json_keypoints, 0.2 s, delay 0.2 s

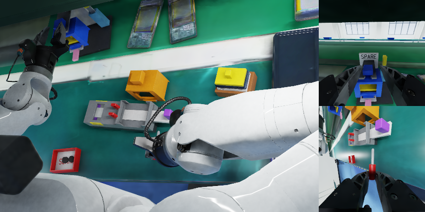R 184 76 86, 3 72 -69, -3 -69 -72, 15. L 515 427 162, 98 15 -16, 15 -99 0, 45. Camera 19 -339 817, 32 48 -82, 17 -88 -45
{"right": {"points": [179.8, -10.5, 169.2, 184.6, 87.9, 98.4, 183.5, 63.7, 73.3]}, "left": {"points": [397.9, 409.6, 180.7, 519.9, 395.2, 161.9, 510.2, 459.5, 161.9]}}

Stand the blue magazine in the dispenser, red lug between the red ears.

{"right": {"points": [179.8, -10.4, 169.1, 184.4, 82.8, 93.0, 183.7, 68.9, 78.6]}, "left": {"points": [393.3, 415.8, 179.4, 515.6, 403.9, 160.6, 504.4, 468.5, 160.4]}}
